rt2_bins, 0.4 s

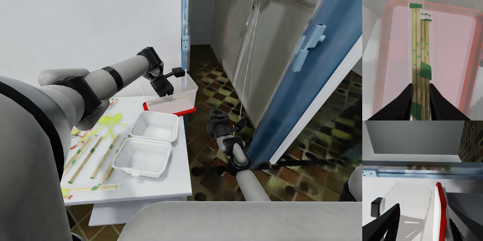R 565 -65 42, 97 23 6, 6 2 -100, 52. L 646 119 57, 19 -30 -94, -87 -49 -2, 19. Base. Camera 64 58 510, 70 1 -72, 1 -100 -1

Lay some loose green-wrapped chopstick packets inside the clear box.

0 128 128 128 128 128 128 107 128 128 120 128 128 128 255 128 128 128
